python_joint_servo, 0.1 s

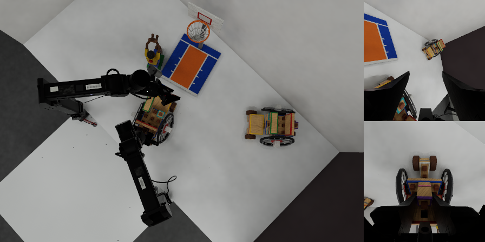R joints 68 89 81 -66 19 -136, 179 -14 140, 34 13 -93, -37 93 -1, 31. L joints -36 90 84 -23 11 -51, 372 -8 266, 56 -66 -49, -12 -66 74, 75. Camera 244 -179 1233, 8 7 -99, 71 -70 0
right.servo_j([1.188, 1.560, 1.417, -1.154, 0.324, -2.371])
right.gripper.move(0.031)
left.servo_j([-0.631, 1.573, 1.465, -0.396, 0.197, -0.894])
left.gripper.move(0.075)

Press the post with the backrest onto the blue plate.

right.servo_j([1.189, 1.565, 1.424, -1.194, 0.297, -2.370])
right.gripper.move(0.000)
left.gripper.move(0.076)
